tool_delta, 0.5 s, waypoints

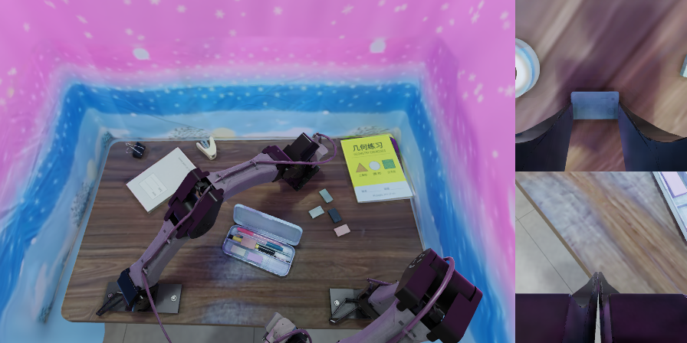R 24 834 25, -66 45 60, 65 -5 75, 0. L 121 872 461, 40 84 37, 64 3 -77, 43. Camera 891, -1 87 49, 100 1 0

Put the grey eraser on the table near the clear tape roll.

R500500500500500500500 L509507502496503501489
